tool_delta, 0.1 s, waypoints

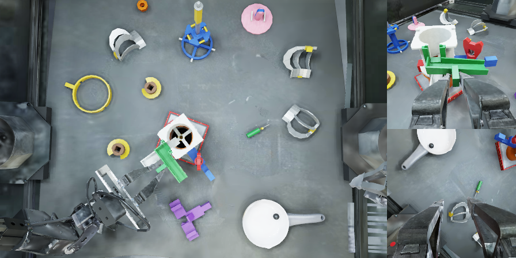R 297 476 -76, -41 89 -18, -78 -24 58, 30. L -76 597 -56, 77 25 58, 60 0 -80, 9. Camera 721, 0 100 6, 100 0 0

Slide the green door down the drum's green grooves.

R500500500499501500499 L494500499500499501491
